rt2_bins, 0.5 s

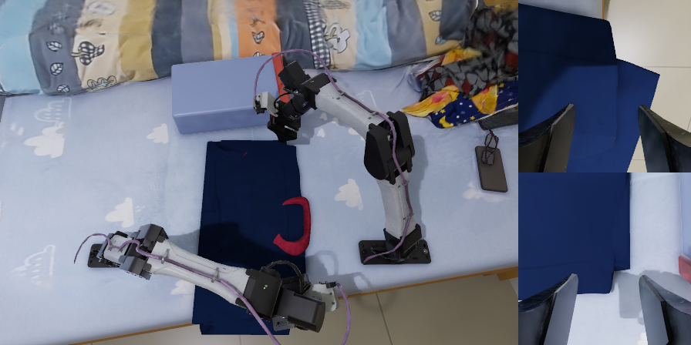R 369 -78 102, 2 54 -84, 100 -6 -2, 56. L -146 -73 101, 7 -39 -92, -99 -15 -1, 56. Camera -209 -21 983, 44 1 -90, -1 -100 -2

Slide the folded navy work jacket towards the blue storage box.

0 129 136 95 103 129 128 90 126 129 92 159 132 127 91
